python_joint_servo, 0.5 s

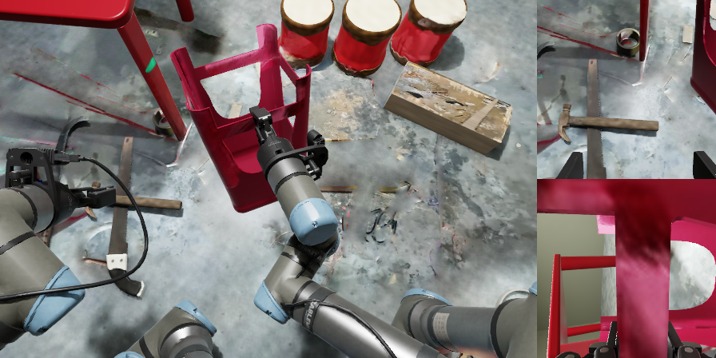R joints -33 -88 -120 5 57 103, 548 21 422, 88 33 -34, -32 -13 -94, 36. L joints -47 -53 -110 -86 72 41, 374 356 431, 48 -1 -87, -2 -100 0, 88. Camera 150 -4 1080, 36 0 -93, 0 -100 0
right.servo_j([-0.582, -1.535, -2.094, 0.083, 1.000, 1.793])
right.gripper.move(0.036)
left.servo_j([-0.813, -0.932, -1.914, -1.499, 1.252, 0.713])
left.gripper.move(0.088)

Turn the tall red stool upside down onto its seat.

right.servo_j([-0.420, -1.599, -2.284, 0.533, 0.825, 1.664])
right.gripper.move(0.000)
